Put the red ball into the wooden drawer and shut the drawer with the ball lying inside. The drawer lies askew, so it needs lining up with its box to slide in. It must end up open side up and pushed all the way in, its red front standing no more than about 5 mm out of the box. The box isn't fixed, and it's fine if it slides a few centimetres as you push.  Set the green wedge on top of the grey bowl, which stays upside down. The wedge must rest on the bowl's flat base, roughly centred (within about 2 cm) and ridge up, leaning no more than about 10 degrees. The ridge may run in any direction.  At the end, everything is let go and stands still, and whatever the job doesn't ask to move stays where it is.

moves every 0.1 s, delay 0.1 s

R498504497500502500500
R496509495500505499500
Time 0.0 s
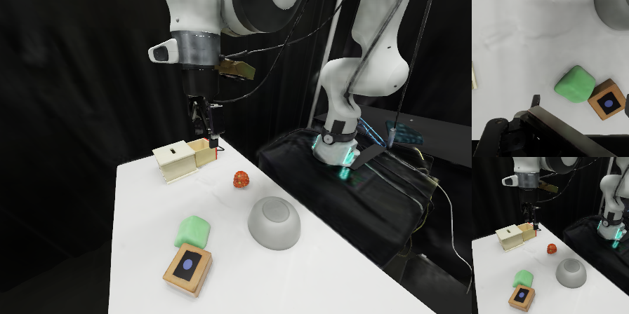C534 R478549339493600495556500417087e582442389

R491520488500511499500
R485530480499517498500
R485525480499514499500
R482529475499516498500
R480530472498518498500
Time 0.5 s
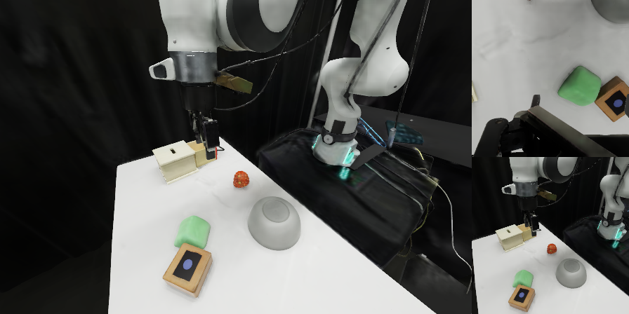C534 R476558337495600497544499410087e576444386

R482524474498516499500
R480527472498518499500
R480530471498520498500
R482525474498517498500
R481528472498518498500
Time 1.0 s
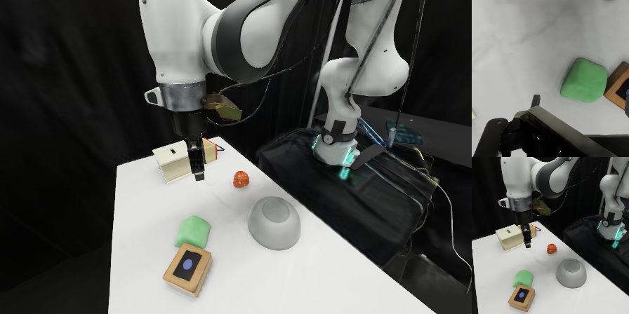C534 R471569330497600498525498403087e567449379

R479531471497520498500
R481526474497517499500
R481527475498517499500
R482526476498517499500
R483524477498516499500
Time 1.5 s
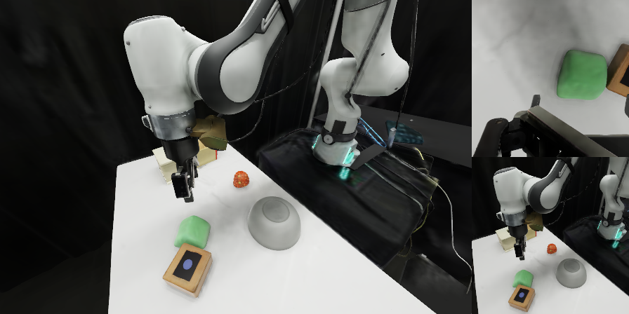C534 R467580324499600497505497400087e558456374

R485518481498513499500
R487516485499510500500
R489514488499508500500
R491512489499507501500
R492511489499506501500
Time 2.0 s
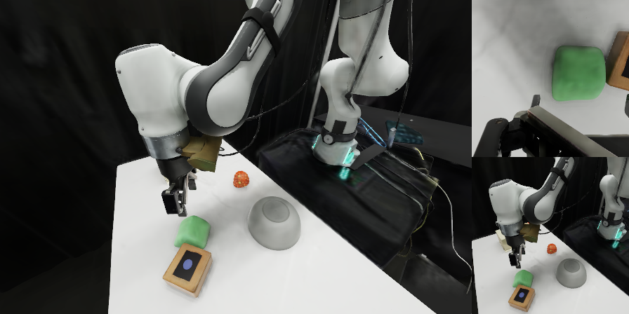C534 R464587320500600497495497400087e553461370

R493510490499505501500
R494508491498505500500
R494507491498504501500
R494507492499504501500
R494507493499503501500
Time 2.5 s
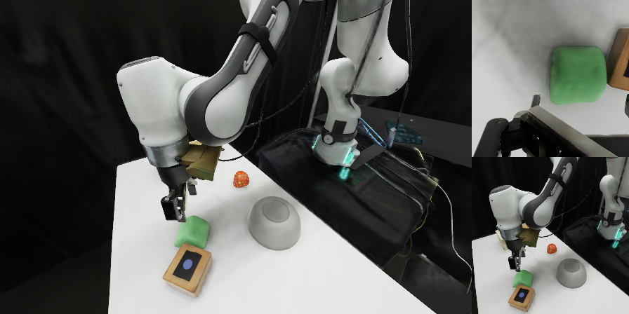C534 R464591319500600496492496400087e552463369

R495505493499503501500
R494502493499503501500
R495500493499503501500
R495499493499503501500
R495499493499503501500
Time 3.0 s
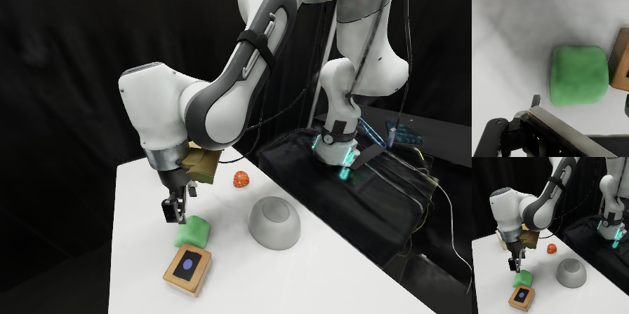C534 R463592319500600496492496400087e551464368

R495499493499503501500
R496499493499503501500
R496499493499503501500
R496499493499503501500
R496499494499503501500
R496499494499503501500
R496500495
R496500495
R496500496
R497500496
R497501496
R497501496
R497500496
R497500496
R497500496
R497500496
R497500496
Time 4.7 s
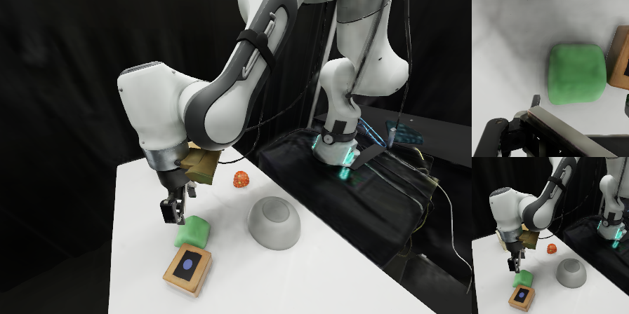C534 R463592318500600496491496400087e551464368

R497500496
R498500497
R499500498
hold
hold
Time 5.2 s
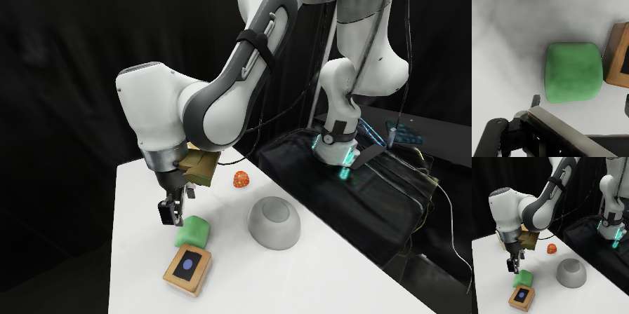C534 R462592317499600495490495401087e551465367

hold
R499506500
R499513499
R499524497
R498531496
R498531496
R498528496
R498522497
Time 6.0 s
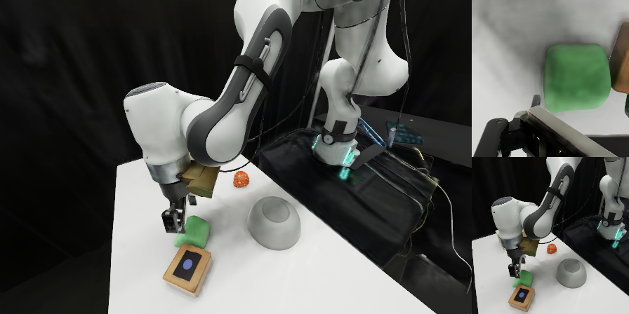C534 R462602317499600496489496401087e548469365

R499517497
R499513497
R500510497
R500508497
R501507497
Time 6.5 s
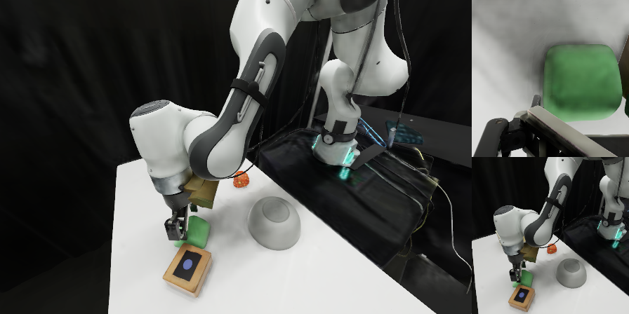C534 R462607317499600496489496401087e546473363

R501508497
R501509497
R501507497
R501504497
R501501498
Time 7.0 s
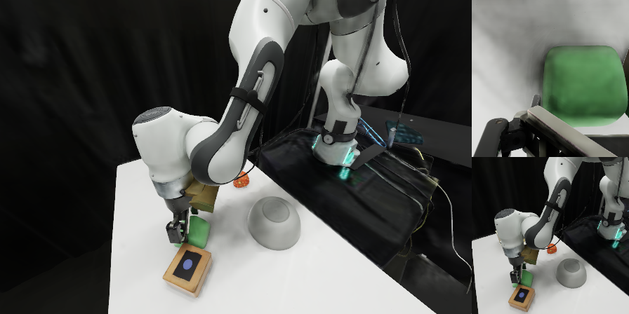C534 R462610317499600496489496401087e545475363

R501500498
R501500498
R501500498
R501500498
R501500498
R501500498
R501500498
R501500499
R501501499
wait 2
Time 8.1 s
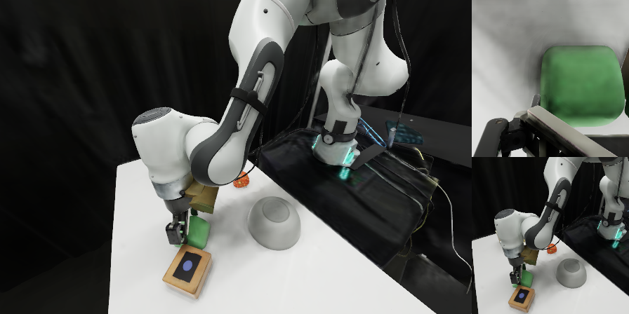C534 R461610316499600496489496401087e545475363

hold
R501501501499499499460
R501501501499499499460
R501501501500499499460
R500500502500499500460
R500500502500499500460
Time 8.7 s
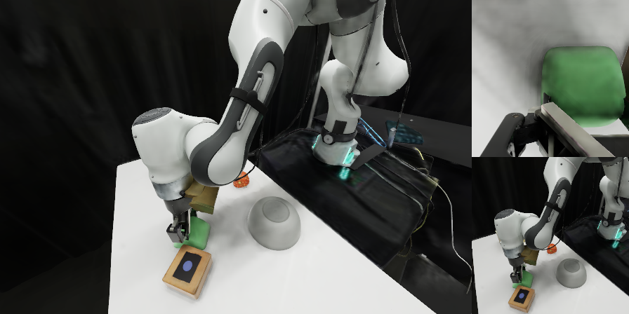C534 R462610315499600495489495401068e545475363

R500500502500499500460
R500500502500499500460
R500500502
R500500502
R500500502
R500500502
R500494502
R500488502
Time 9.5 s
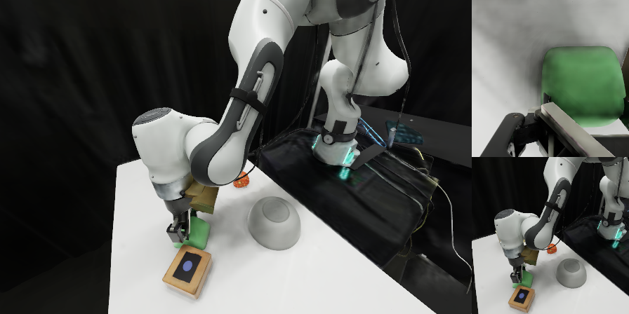C534 R462610316499600495490495401068e545474363

R501474503
R501461503
R511448505
R522441508
R538449512
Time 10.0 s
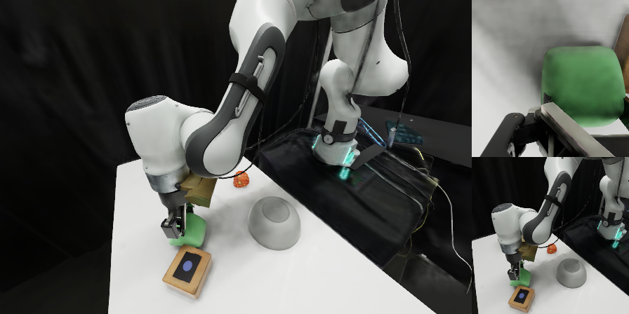C534 R460601315498600494490494401068e548470365

R551461514
R558473515
R562481514
R561485513
R560486513
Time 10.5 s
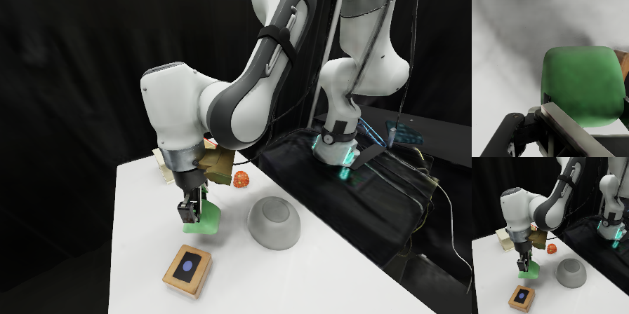C534 R476592317501600494492494400068e557459369

R546487511502503501490
R546486512502503501490
R547485512502503501490
R552485513502502502490
R542487511502502502490
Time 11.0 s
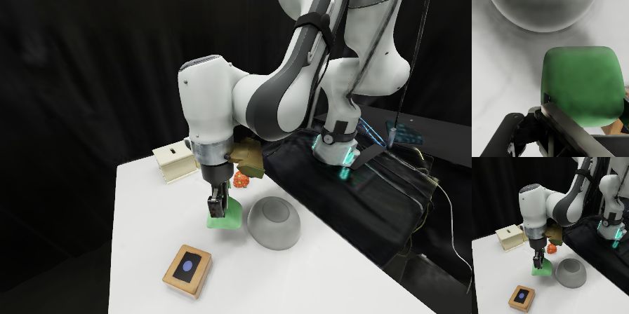C534 R491590319502600494492494401068e566452373

R545486511501502502490
R547485512501502502490
R552485513501503502490
R542486511502503502490
R544486511502502502490
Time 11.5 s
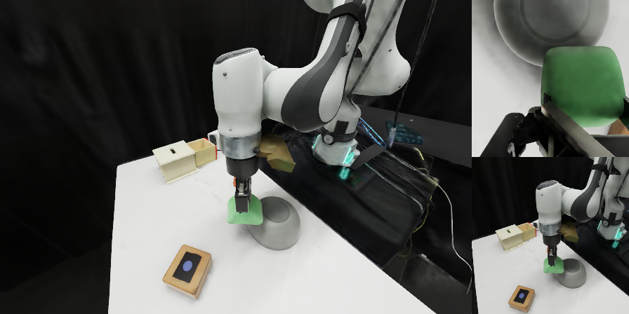C534 R506588321502600494492494401068e574446377

R546485511501502502490
R545487511501502502490
R545491511501502503490
R542494511501502503490
R534496509501502502490
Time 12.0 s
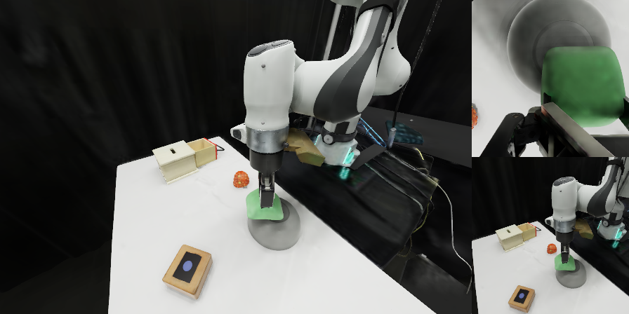C534 R519586323501600494492495400068e581443382

R525502508501502502490
R516506506501503502490
R511508504501503502490
R509509503501502502490
R508509502
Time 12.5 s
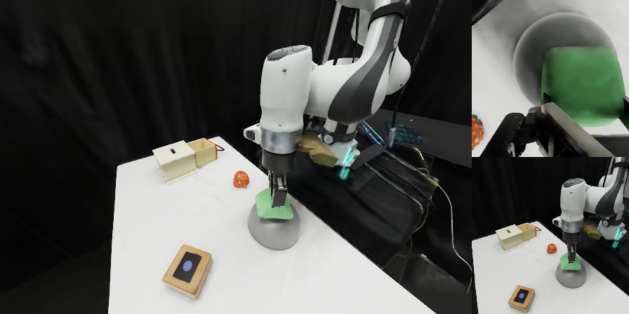C534 R524589324501600494492494401068e584442383

R507509501
R507509500
R506510500
R506510500
R505508500
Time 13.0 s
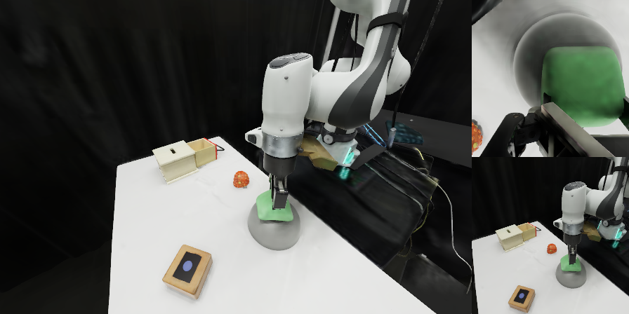C534 R524592325500600494492494400067e582443381

R505506500
R505503500
R505501499
R505500499
R505500499
R505500499
R505500499
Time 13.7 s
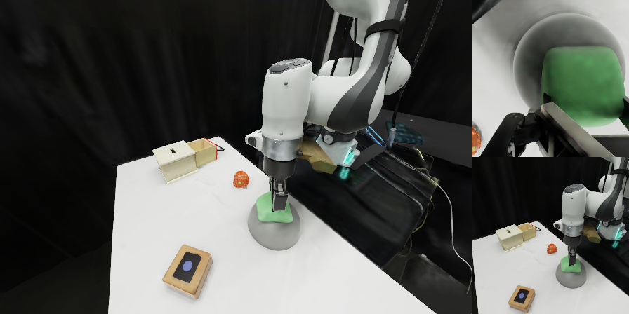C534 R525593325500600495492495400067e581443380

R505500500
R503500501
R501500503
R500499504
R499499504
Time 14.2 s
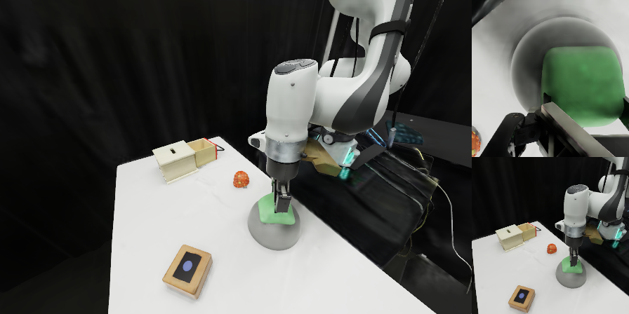C534 R526593324500600495491495401067e582443380

R499499504
R499499504
R499499504
R499499504
R500499504
R500499503
R501499502
R501499501
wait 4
R501499501500500500520
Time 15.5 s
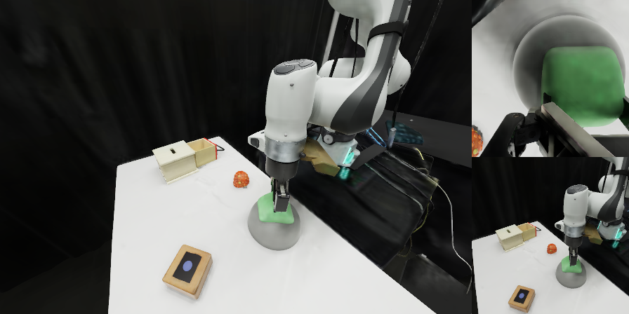C534 R526593324500600495490495401067e582443380

R501498501500500500520
R501498501500500500520
R501498500500500500515
hold
hold
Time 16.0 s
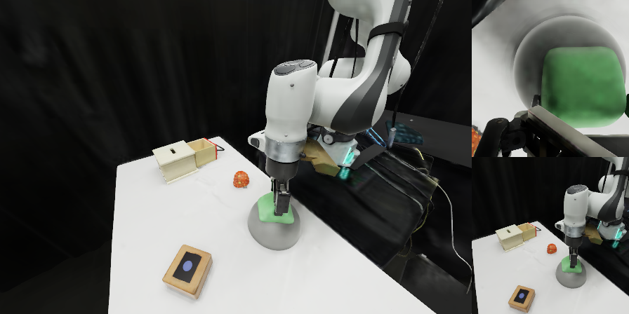C534 R526593324500600496490496401087e582443381

hold
R500498501
R500498501
R500498501
R500498500
hold
R500492501
R500485501
R500472503
R501461505
R497456514
R493455523
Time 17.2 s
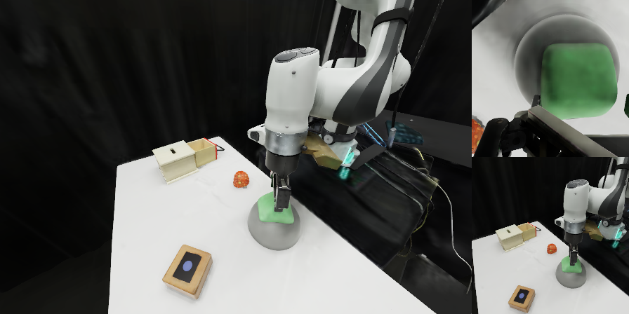C534 R525586325499600495490495401087e586441385

R487469534501500499500
R483484543
R481497546502497499500
R479505547502497499500
R479508546502496498500
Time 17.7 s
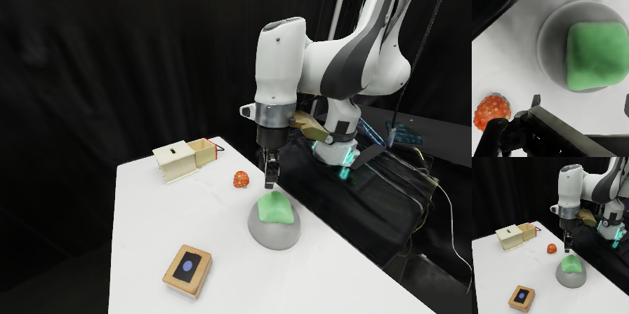C534 R519579338499600496488496401087e592439393

R477509545502496499500
R482507533501496499500
R481509533501497499500
R479511534501496499500
R475513540502496499500
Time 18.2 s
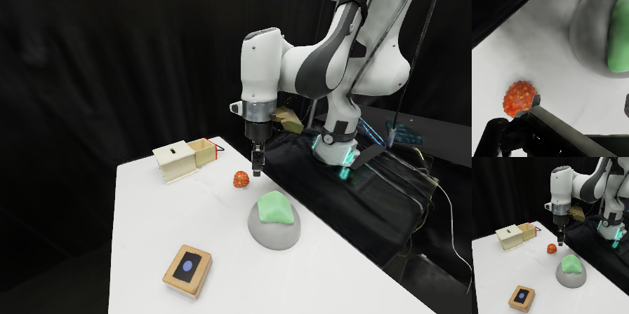C534 R513580351500600497489497401087e590439395

R478512533502497500500
R476514533502497500500
R476513531501496500500
R476513531501496499500
R478512527501497499500
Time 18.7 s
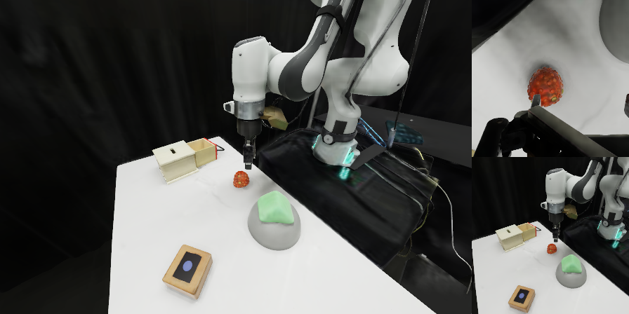C534 R507584364499600499490499401087e587440395

R479514521501497499500
R482516515501497499500
R484517512501497499500
R485517510501497499500
R485516509
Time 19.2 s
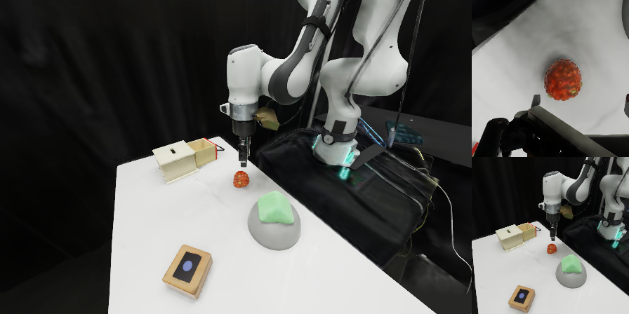C534 R504587370499600500490500400087e584441394

R486513508
R487513506
R489513505
R490514503
R490512503
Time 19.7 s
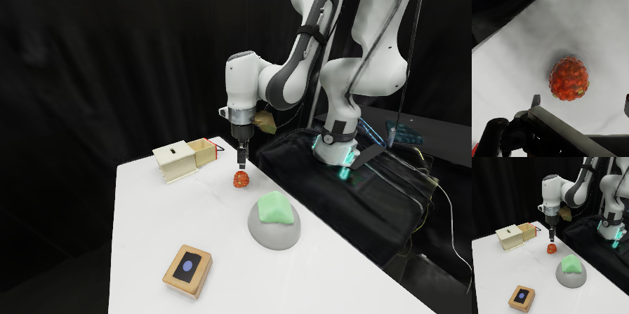C534 R503590371499600501491501400087e581442392

R490510502
R490508502
R490506502
R491505501
R491505501
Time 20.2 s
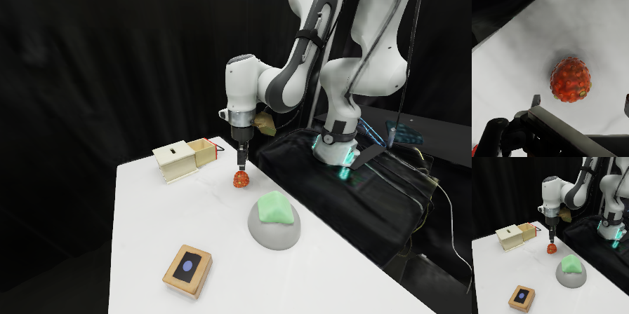C534 R503591371499600501491501400087e579442392

R491505502
R491505502
R491505502
R491505502
R491505501
R492505501
R494505500
R497504498
R498503498
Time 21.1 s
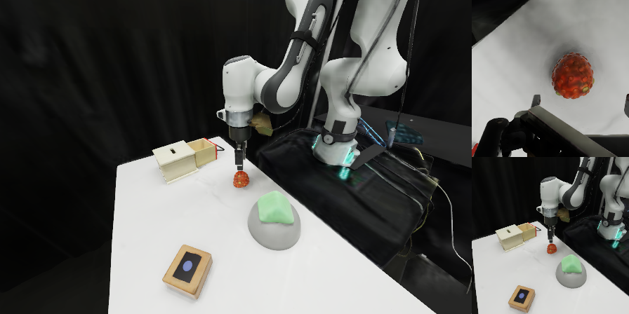C534 R501592372500600501491501400087e578443391

R498502497
R498502497
R498501497
R499502497
R499502497
R499502497
R499502497
R499502497
R499502498
R498501499
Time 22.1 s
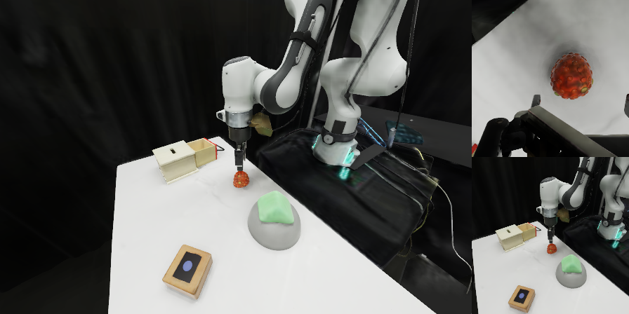C534 R501593372500600500492500400087e577443391

hold
hold
hold
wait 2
R501506501
R502512501
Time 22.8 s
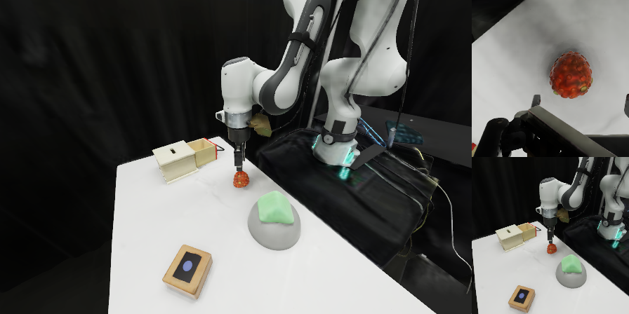C534 R501593371500600500492500400087e575443390

R502524502
R503531502
R503532502
R503530502
R502525501
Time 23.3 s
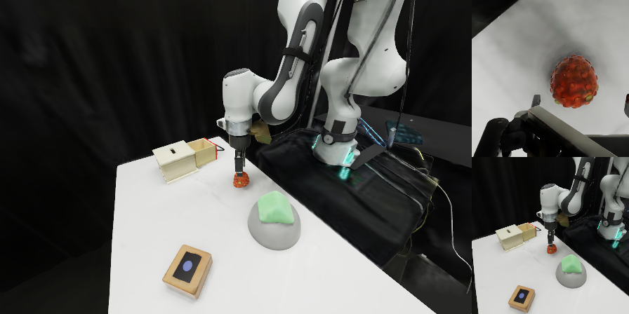C534 R501602372500600500492500400087e570446386

R500519501
R499514500
R498511500
R498508500
R499508500
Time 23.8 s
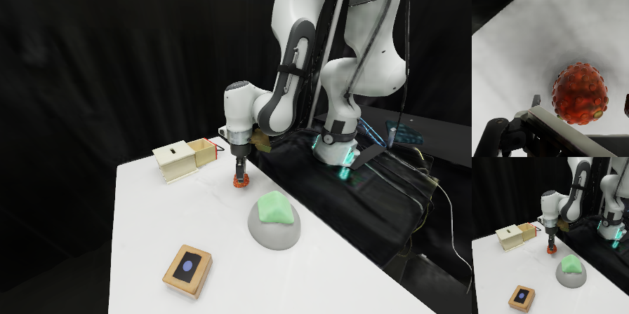C534 R502608372501600500492500400087e564450383

R499508500
R499509500
R499507500
R499504500
hold
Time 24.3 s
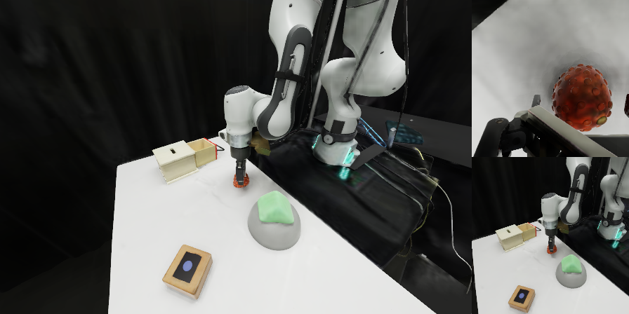C534 R502611372501600500492500400087e562451382

hold
hold
hold
hold
R501499500500500500460
R501499500500500500460
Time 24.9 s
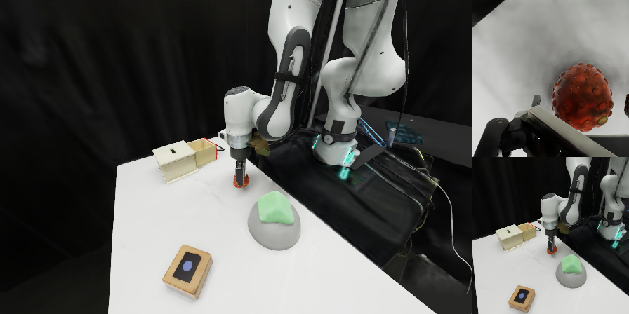C534 R501611372500600500492500400087e561451382

R501500500500500500460
R501500500500500500460
R501500501500500500460
R501500501500500500460
R501500501500500500460
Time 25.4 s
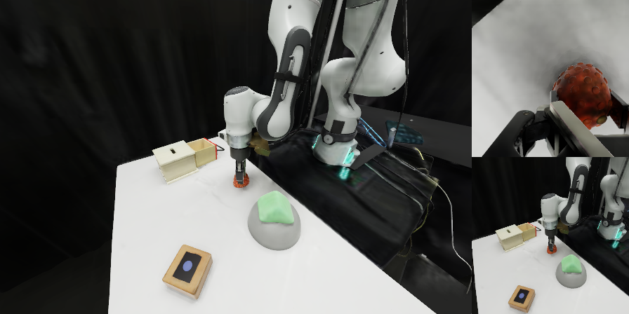C534 R501611372500600500492500400054e562451383

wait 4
R501494501
R501488501
R500475502
R500463503
R493451511
R487443518
R480449525
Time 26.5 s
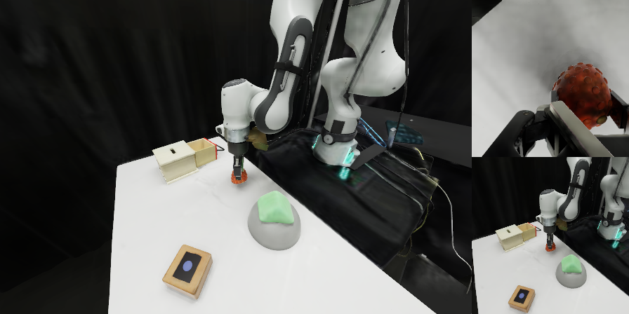C534 R498602374500600499493499400054e566448386

R476459529
R474470533
R472479536502498499490
R471482537502498498490
R470484536502498498490
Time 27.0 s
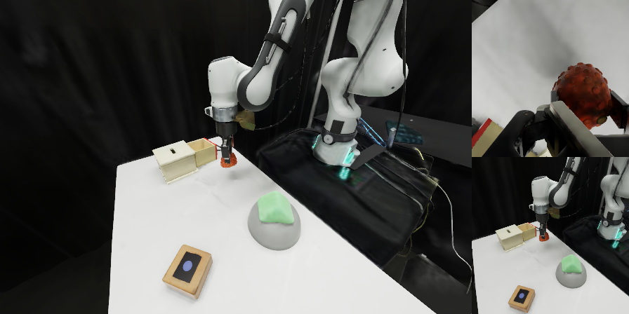C534 R487591384498600498492498400054e570445391

R468485536503499498490
R466487535502499498490
R466488534502499498490
R465488535502499497490
R465488534502500497490
